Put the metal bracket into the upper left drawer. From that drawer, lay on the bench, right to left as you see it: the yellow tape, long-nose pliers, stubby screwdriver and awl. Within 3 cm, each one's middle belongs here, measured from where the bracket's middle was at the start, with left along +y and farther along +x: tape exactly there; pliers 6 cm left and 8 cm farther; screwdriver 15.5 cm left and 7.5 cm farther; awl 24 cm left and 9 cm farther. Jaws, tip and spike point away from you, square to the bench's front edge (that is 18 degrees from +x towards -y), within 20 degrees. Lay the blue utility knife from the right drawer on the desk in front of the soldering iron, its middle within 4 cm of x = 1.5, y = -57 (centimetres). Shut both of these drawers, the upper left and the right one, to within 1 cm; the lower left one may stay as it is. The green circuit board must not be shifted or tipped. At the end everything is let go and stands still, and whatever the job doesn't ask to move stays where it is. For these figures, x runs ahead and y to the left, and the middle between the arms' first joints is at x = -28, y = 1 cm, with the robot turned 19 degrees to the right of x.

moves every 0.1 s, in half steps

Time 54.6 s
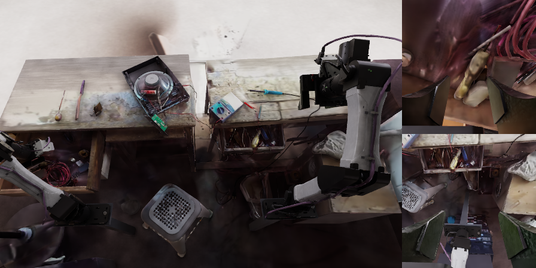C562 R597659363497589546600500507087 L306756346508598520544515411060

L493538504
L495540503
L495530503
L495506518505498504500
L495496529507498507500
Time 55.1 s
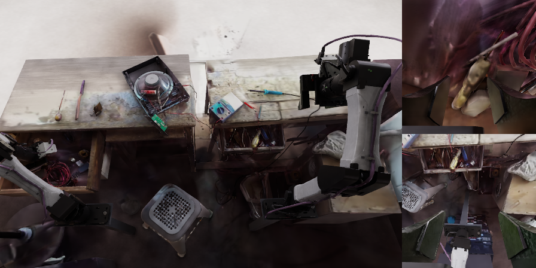C562 R597659363497589546600500507087 L305762347508598520543515411060

L500498538507498507488
L503500538506496506488
L503502531505494504492
L502504522504492502491
L500506519504492502491
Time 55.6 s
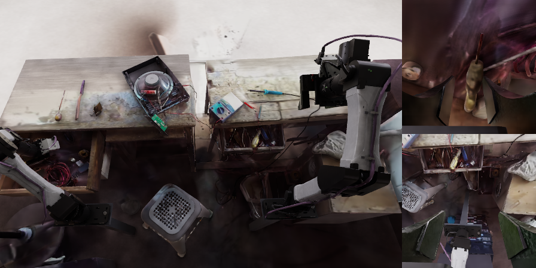C562 R597659363497589546600500507087 L306762353504597523541519411042

L500506514503494501495
L499508510503494501500
L500510507503494501500
L499508506503494501461
L500506504502494499461
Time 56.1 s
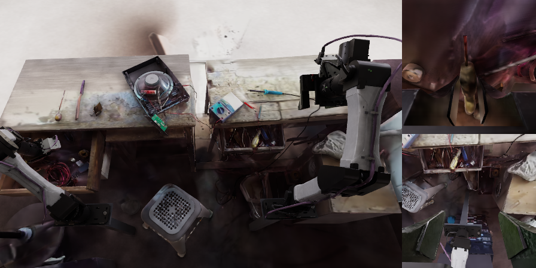C562 R597659363497589546600500507087 L306762354504597524542520411027

L502506503502496499474
L502506503502496499475
L502506503502496499475
L502502503
L503496501
L503496501
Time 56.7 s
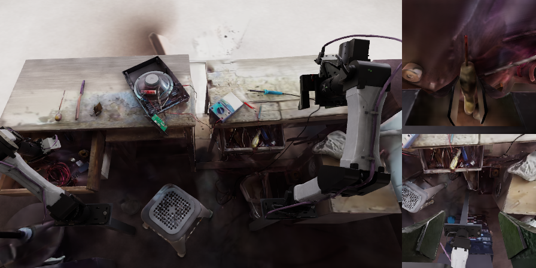C562 R597659363497589546600500507087 L306762354504597524543520412026

L503496501
L504496502
L503496501
L503496501
L504496502
L503496501
L503496501
L503496501
L504496502
L503496501
L503496501
L504496502
L505476497
L506454494
L509410487
L511368481
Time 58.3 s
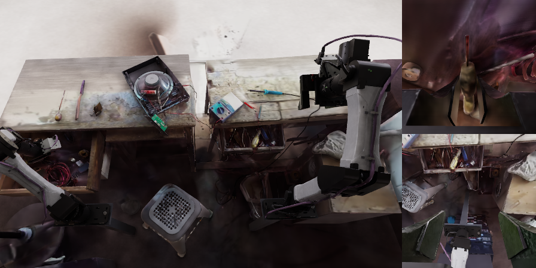C562 R597659363497589546600500507087 L307759353504597523544519412025

L505330482504490500490
L505316485506480498490
L510326486507468493490
L508332490510458489490
L508346505512450490490
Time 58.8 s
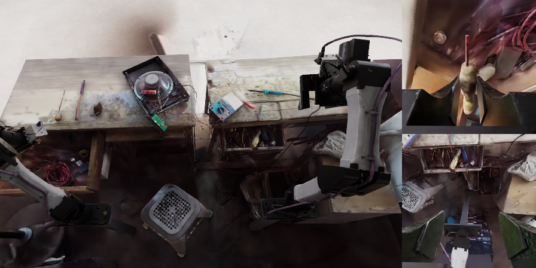C562 R597659363497589546600500507087 L307731353499596528555524420025

L509358518514446489490
L514390544516446488490
L516416563516446488490
L521440581517448489490
L517462586514448489490
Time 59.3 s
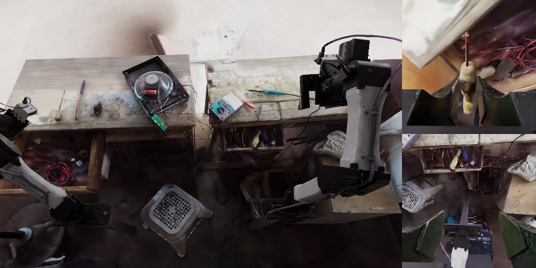C562 R597659363497589546600500507087 L308716364493593536577528443025

L508482561510456489490
L500492559508454490490
L493490564508452495490
L487480561509458499490
L491478572510458501490
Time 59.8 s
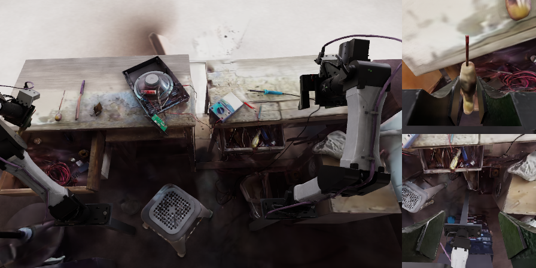C562 R597659363497589546600500507087 L311717377490592537590524464025

L488478579512456500490
L484478567511460502490
L489480569510458501490
L490482570511456498490
L488480562509460499490
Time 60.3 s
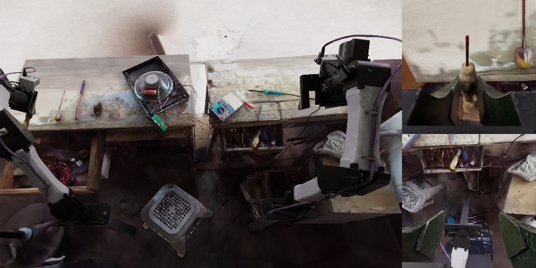C562 R597659363497589546600500507087 L310716393482589541596525487025

L494486561509460499490
L500492559508456497490
L496492550509462499490
L500498540510468501490
L499502529508472502490
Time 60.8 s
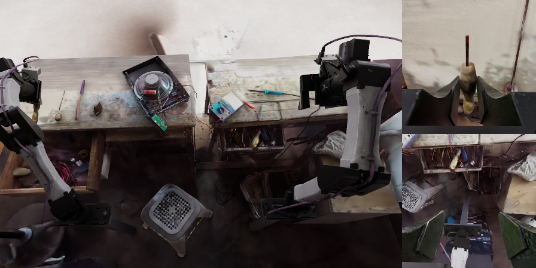C562 R597659363497589546600500507087 L312718405476588542597523507025

L490494521508478505490
L483488518507484507490
L483480514507490507490
L480474513508494509490
L481474515508496509490
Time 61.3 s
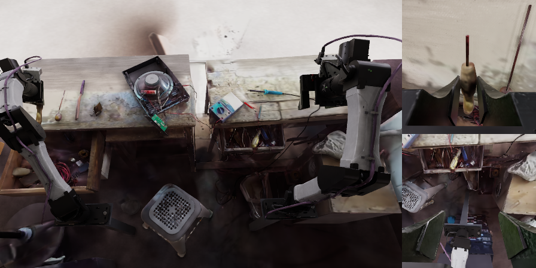C562 R597659363497589546600500507087 L313720405475588540597522513025

L481474515508496509490
L480502517504496507490
L485536517499498503490
L491544508
L497558507493500497490
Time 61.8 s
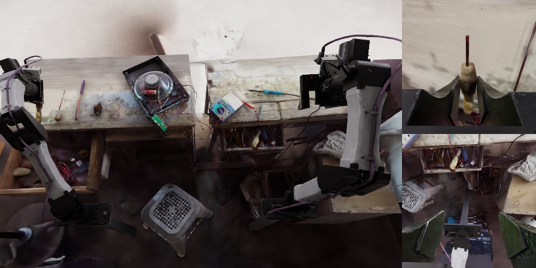C562 R597659363497589546600500507087 L310723408472587541596524515025

L499550510
L497542514497502499490
L499546513
L500552512
L506548506495502496490
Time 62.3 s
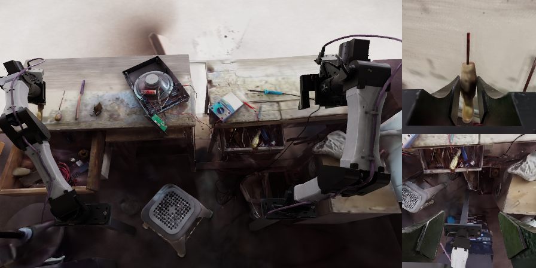C562 R597659363497589546600500507087 L309727410470586540595526516025

L508538502496502493522
L509530499496502493522
L512522497496504493520
L512510497497504495500
L511494498500504496500
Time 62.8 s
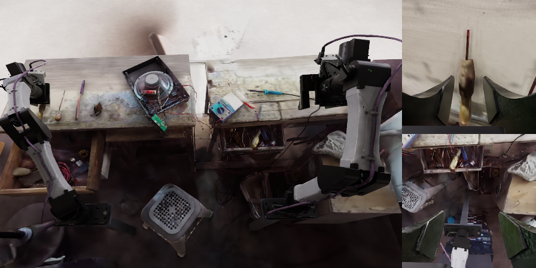C562 R597659363497589546600500507087 L308730411470587540595525516046

L510484501501504497500
L509484499
L509486499
L512492497
L511492495
L511492495
L512492497
L511492495
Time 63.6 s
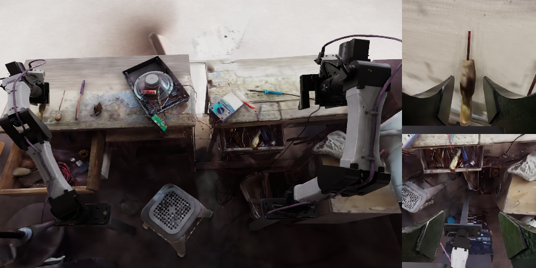C562 R597659363497589546600500507087 L308729411470587540595526516046

L512492497
L509494499
L507492500
L504492500
L500490500
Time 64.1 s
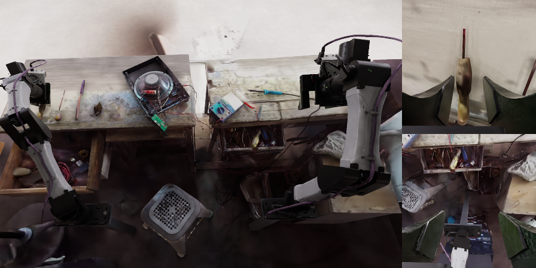C562 R597659363497589546600500507087 L310730410472588539596524514046

L498490501
L498490501
L498490501
L497490499
L498490501
L498492501
L498492501
L498492501
L498494501
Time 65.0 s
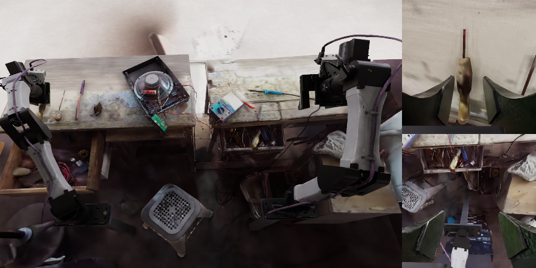C562 R597659363497589546600500507087 L310729411472587540596524514046

hold
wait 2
L498478501504500502500
L497454502508500505500
L496412505515500509511
L498382508522500512511
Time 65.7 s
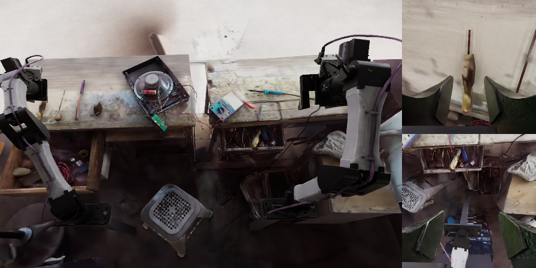C562 R597659363497589546600500507087 L310720410470585543596526515054

L523398507523502507510
L549428509523506502500
L549472514518506498500
L561502521517508494500
L566518522518506491500
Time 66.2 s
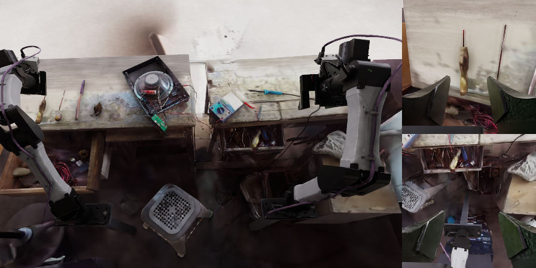C562 R597659363497589546600500507087 L319707408472581552596525512060

L578522514519506488500
L556506521519504493500
L558494527523504492500
L561494525525504491500
L578506514521504489500
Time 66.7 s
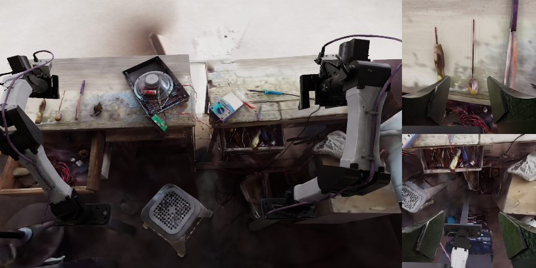C562 R597659363497589546600500507087 L334709407480580557598519507060

L561506518520504490500
L564504523520504490500
L567504519520504487500
L579508512519504485500
L565504516519504488500
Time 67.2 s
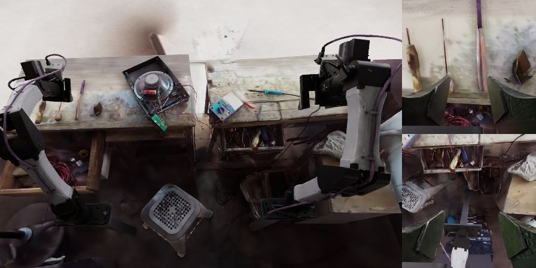C562 R597659363497589546600500507087 L349710406488578562599513502060

L567502519519504488500
L568504518520504487500
L583508511519504485500
L566506515517504486500
L566506517517504486500
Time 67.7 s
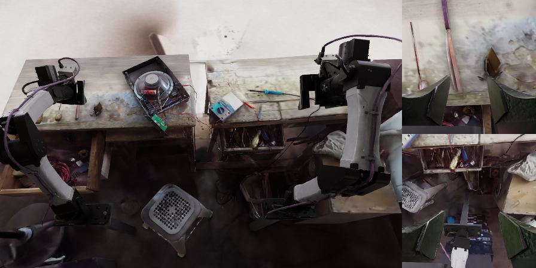C562 R597659363497589546600500507087 L363711405496575566600508497060

L561508518519502488500
L562514512516502488500
L554510513516502488500
L532516517515500490500
L514524517512498492500
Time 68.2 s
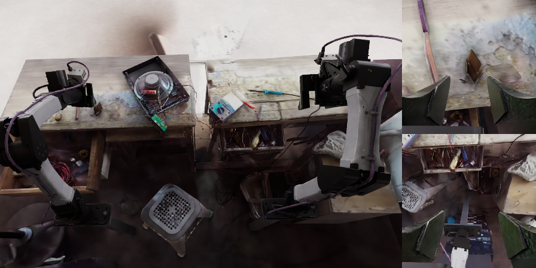C562 R597659363497589546600500507087 L373713404502571570600503493060

L506528517510496494500
L506530517508498495500
L507534515508498495500
L508536512506498494500
L508540512504498495500
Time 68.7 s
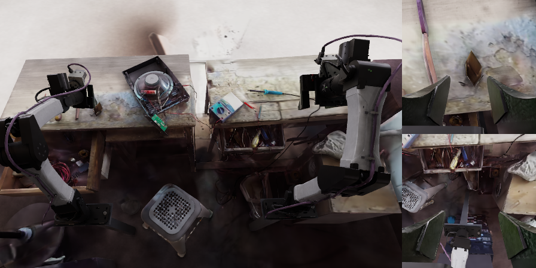C562 R597659363497589546600500507087 L374715405502569572600503494060

L506540513503498493500
L506546513501498494500
L505548508501498494500
L504548507498498494500
L506548506498498494500
